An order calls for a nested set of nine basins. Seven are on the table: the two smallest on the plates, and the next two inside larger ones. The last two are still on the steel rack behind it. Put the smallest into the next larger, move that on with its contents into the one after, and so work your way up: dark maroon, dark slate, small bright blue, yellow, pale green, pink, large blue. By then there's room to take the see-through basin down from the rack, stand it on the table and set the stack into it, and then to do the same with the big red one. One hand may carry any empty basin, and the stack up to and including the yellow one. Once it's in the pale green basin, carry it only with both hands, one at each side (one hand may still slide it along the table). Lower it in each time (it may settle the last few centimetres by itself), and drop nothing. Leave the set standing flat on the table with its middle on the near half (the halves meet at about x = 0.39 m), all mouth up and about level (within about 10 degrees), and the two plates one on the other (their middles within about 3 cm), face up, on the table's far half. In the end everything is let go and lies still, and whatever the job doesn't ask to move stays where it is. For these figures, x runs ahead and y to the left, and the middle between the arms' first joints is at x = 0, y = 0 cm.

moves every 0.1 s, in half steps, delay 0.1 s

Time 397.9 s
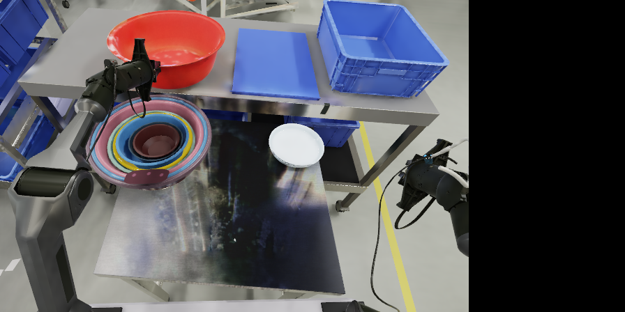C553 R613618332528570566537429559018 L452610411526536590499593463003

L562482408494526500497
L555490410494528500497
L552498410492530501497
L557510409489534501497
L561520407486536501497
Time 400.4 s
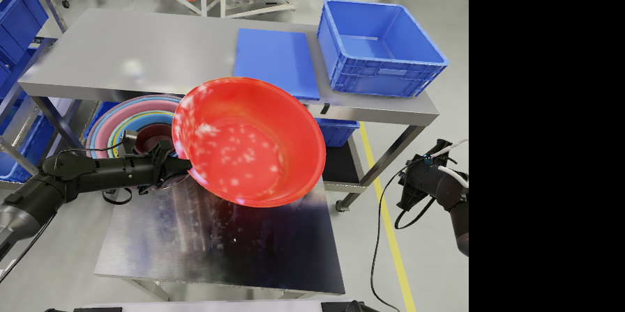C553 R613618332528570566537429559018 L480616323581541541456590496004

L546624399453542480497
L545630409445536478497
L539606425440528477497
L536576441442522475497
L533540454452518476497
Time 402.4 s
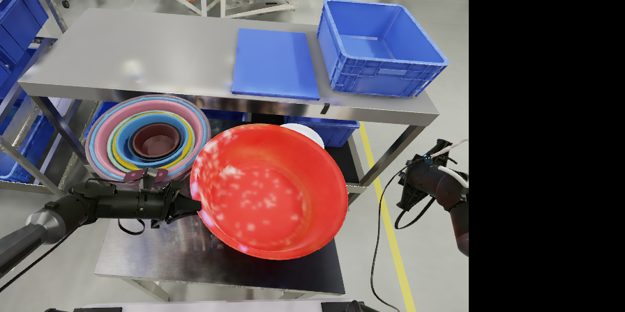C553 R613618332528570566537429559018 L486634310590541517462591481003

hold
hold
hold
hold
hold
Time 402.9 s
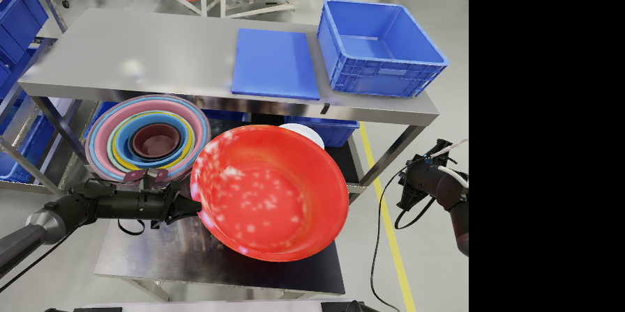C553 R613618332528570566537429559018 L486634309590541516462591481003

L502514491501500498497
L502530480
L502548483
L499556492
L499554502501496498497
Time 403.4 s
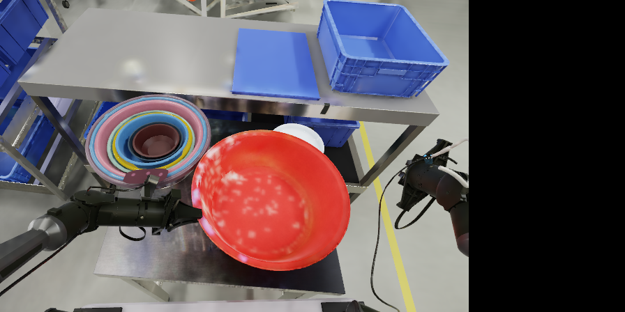C553 R613618332528570566537429559018 L486640306590540516463591483003

L498550506
L497536503
L498522499
L500512494
L501512493
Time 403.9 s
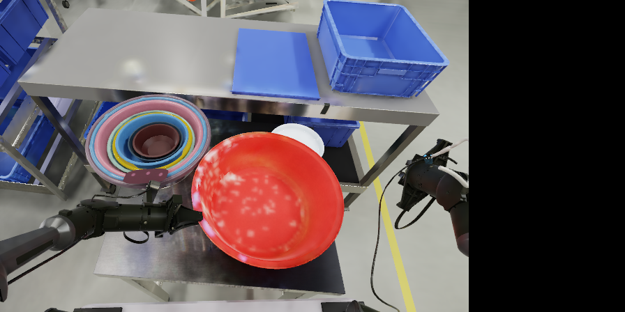C553 R613618332528570566537429559018 L486644308590539519464592484003

L499512492
L499510492
L499510492
L501510493
L501508493
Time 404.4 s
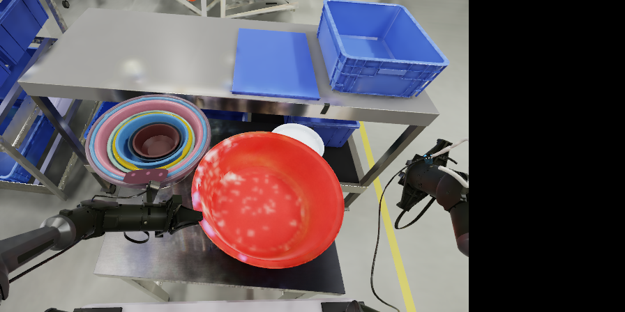C553 R613618332528570566537429559018 L486644308590538519464592484003

L500508494
L500508494
L500508494
L500506494
L500506494
L500506494
L500506494
L500506494
L500504497
L500504497
L500504497
L500504497
L500504497
L500504497
L500504497
L500504497
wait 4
R479500511501492496500 L500502497499500502533
R460502524499482492500 L500502497499500502533
R436502539501470487500 L476492497501500508522
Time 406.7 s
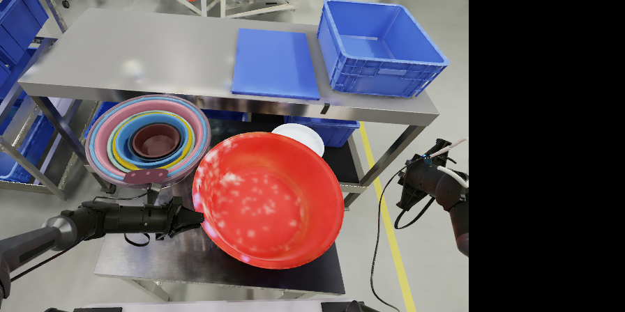C553 R611618333527569567534428561018 L487646305591539515464591477032

R422502549500462484500 L453472502504500511500
R414502552502458483505 L428456506501496517500
R411502552503456481505 L412448505501494523500
R410500554504456480508 L412440548515486529500
R409498555506454478506 L420430582525484530500
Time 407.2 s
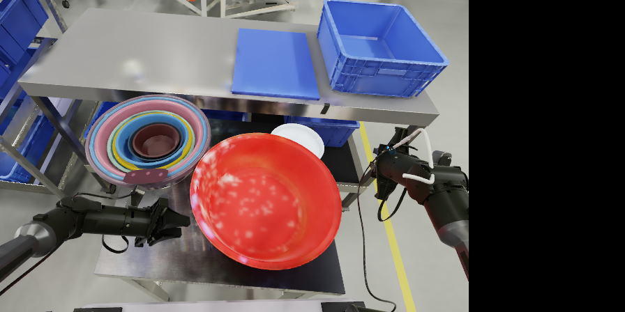C553 R594620344513567573508426567025 L473642303584553514452583471035

R406494556506454478508 L427422607533484529508
R404492554507454477505 L427418619537484527508
R401492552507456477508 L418424623537484527509
R401492552508456475506 L409432625534482528506
R398492552510456477508 L397442623530482529507
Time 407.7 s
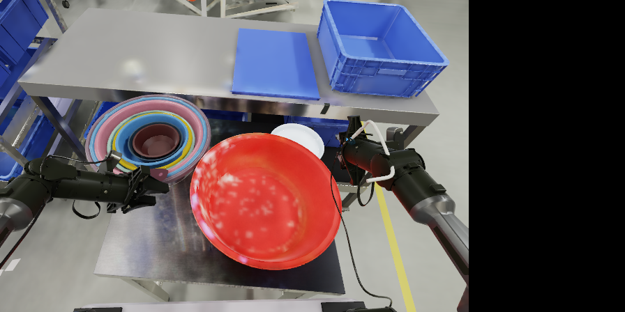C553 R574621356499566575478427564037 L459632322571565526438576480047

R397490550510456477505 L390448619529482531505
R394488548511456478508 L382458612528482532506
R394486548513456477506 L378466605528482532500
R391484548513456477508 L375472603529480534500
R390482547514456478506 L372474603532480536500
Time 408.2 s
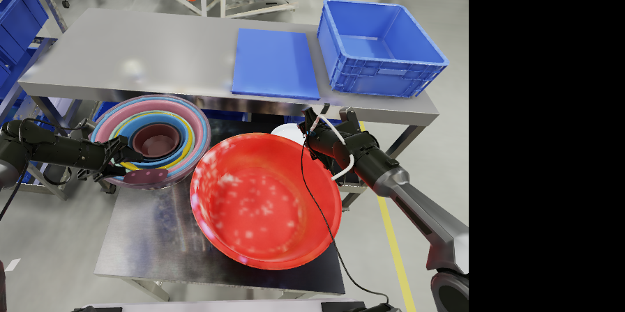C553 R553624368485566574449431552049 L437631339555576534426563478055

R387480544516456476506 L367476609535478539500
R386478541516456479500 L361476612540476543500
R383474538517458480500 L357478617541476544500
R386474535517458480500 L354476617543476546500
R386472533517460480500 L366468606542478543500
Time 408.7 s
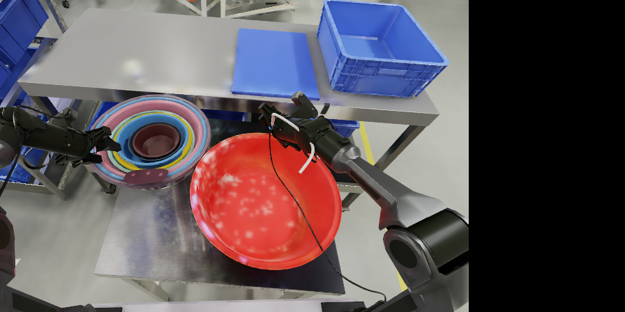C553 R529627380474566571425440529055 L417639353537584540417549474055

R387472528517460480500 L376460596542480543500
R388470524517460480500 L405452574539484534500
R388466521519458482500 L424452556534486528500
R388462521522458482500 L436452542530488524500
R388456518523460483500 L442452539528490522500
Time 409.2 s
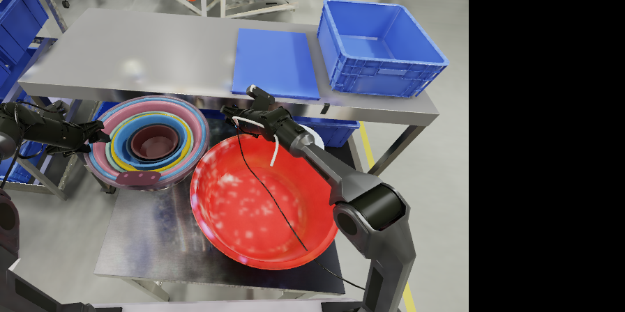C553 R502634389464567565411454498055 L409640360528584547414544473055

R392452517522462484500 L442452539528490522500
R396446512522462487500 L442452539528490522500
R418440505521468492500 L447454536527490521500
R435432498520474496500 L458458530524490516500
R464422492516486500500 L478464526519494509500
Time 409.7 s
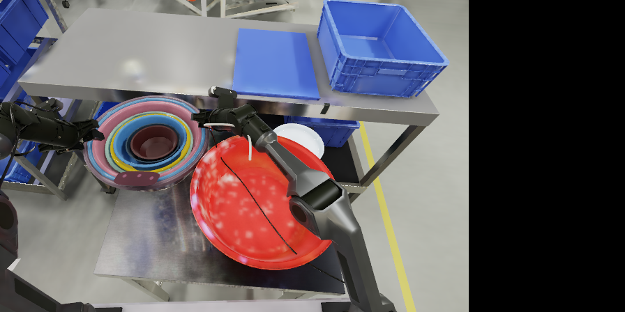C553 R484641394458569560409467474055 L401639363519583553412538473055

R482412487513492506500 L496466520514496505500
R493404486512496511500 L504472514511498502500
R495400488514498512500 L508478509508498499500
R496402489514500512500 L509484505
R496402489514500512500 L506492502
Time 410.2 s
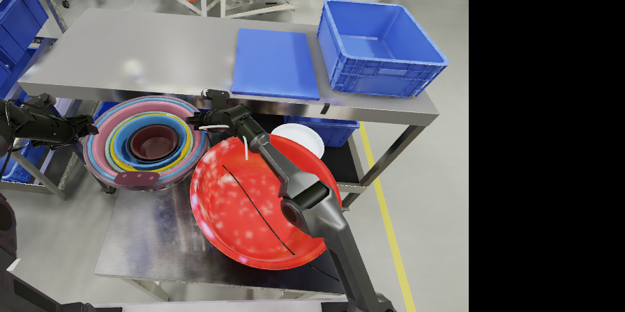C553 R483642394458569559409468472055 L400636365517580557411538474055

R496408489512500511500 L503498500
R498428490508500509500
R498456493505500507500
R500480497
hold
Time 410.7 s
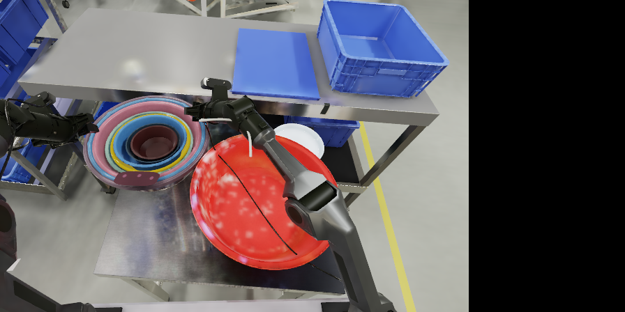C553 R482630393454563563411466470055 L401635365517580558411538474055

hold
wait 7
R498518499 L498514499
R497534497497500497500 L497530497
R495548496 L495544496
R491550495497500497500 L495550496
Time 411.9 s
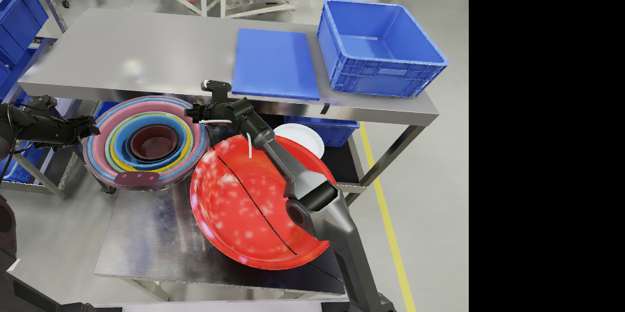C553 R482636392455566561411466471055 L401639364518579558412539474055

R488550495 L497552497
R487546497 L502556501
R487542499 L503552503
R489536501 L506548502
R493522502 L506534502
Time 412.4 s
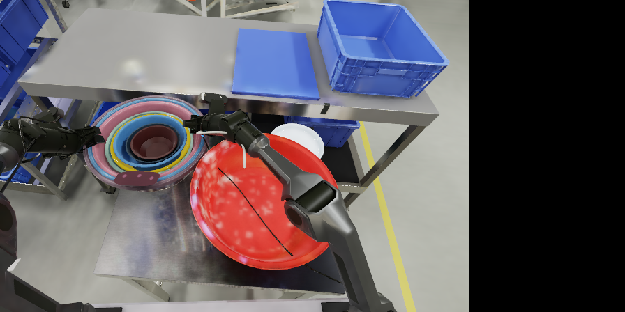C553 R480643391455566560411465471055 L401647364517579559412539473055

R499514502 L504522501
R502510501 L503516500494504500500
R502508501 L503516500494504500500
R502506501 L503516500494504500500
R502504501 L501514498
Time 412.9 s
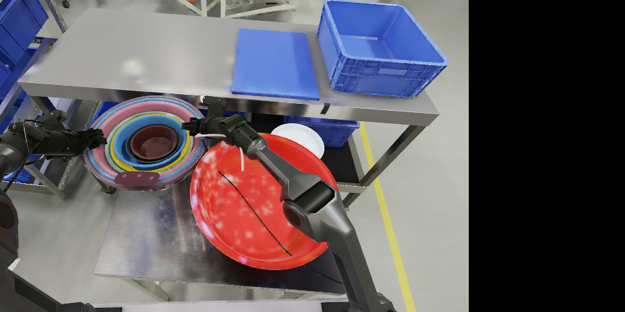C553 R479645391455566560411465472055 L402648365517579559412539473055

R502502501500500497460 L500510500496502502460
R500500500501500498460 L500504500497502500460
R500498500500500500460 L502500501500502500460
R503500503498500499463 L501500498500504503463
R503500503500500497463 L501500498500504503463
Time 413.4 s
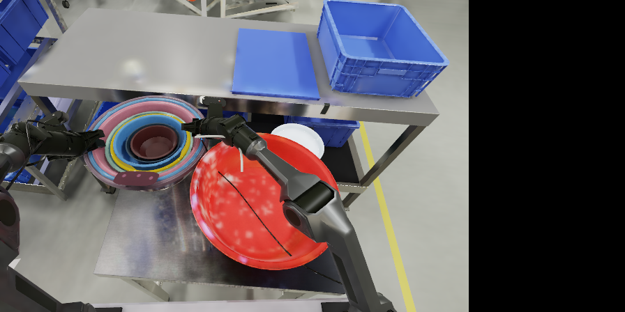C553 R479645391455566560411466471038 L402649365517580558412539472037

R503500503501500498463 L501500498500504503463
R503472503503500500490 L501476498
R502442501506500502490 L500450500503502503490
R504422498 L504430498
R505406497507500504490 L507412495506504502490
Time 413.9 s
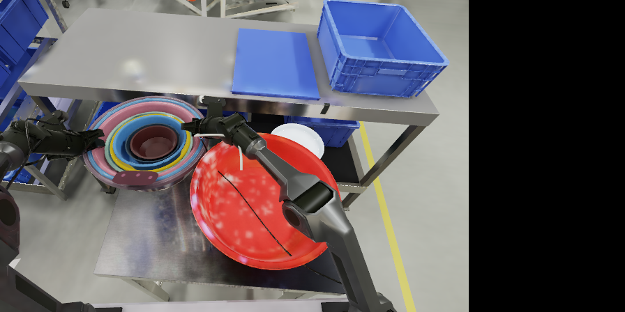C553 R479644390456569558410466473038 L402649364518581555413539471037

R503412503512498505490 L506420500510502504490
R500422506514498505490 L503430503512502505490
R499434507514498505490 L503442505513502506490
R499440507514498505490 L503448505512502505490
R499442510514498505490 L502450507513502506490
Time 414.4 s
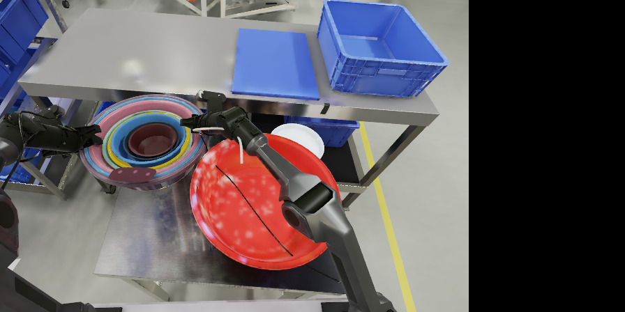C553 R480640389457570557410466474038 L402645363519582554413539471037

R499442510516498506490 L502450507513502506490
R499448507514498505490 L502456507512502505490
R498462506510498504490 L502470507509502502490
R499476504507498501490 L503486505
R500488503 L503498503
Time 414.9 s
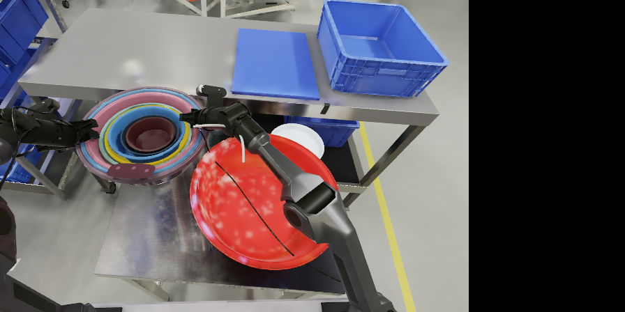C553 R479634390455566561411465472038 L402638364517579559412539473037

R499494502 L503504503
R499496502 L502504501
R499496502 L502504501
L502504501
L502504501
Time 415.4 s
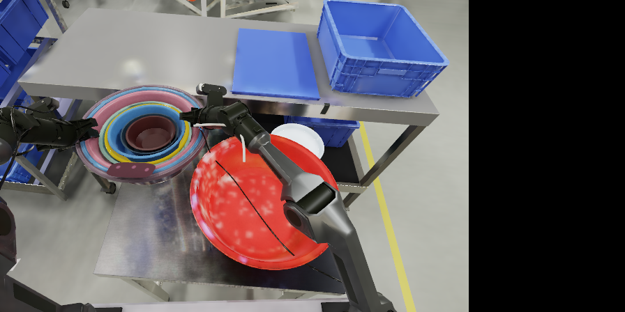C553 R479633390455565561411466471038 L402638364517579559412539473037

L500506500
L500506500
L500504500
L500504500
L500504500
R507476492 L507478492
R512450486 L512452486
R527414476 L527414476
R538384469 L539382468502500501490
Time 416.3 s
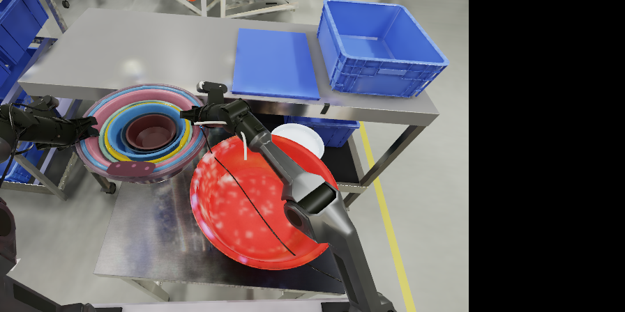C553 R482626388456566561410466471038 L404631363518579558412539473037

R556376461 L560372459
R570384457 L574378453
R585410449 L591402445
R593436446 L601426440
R601464443 L608452438
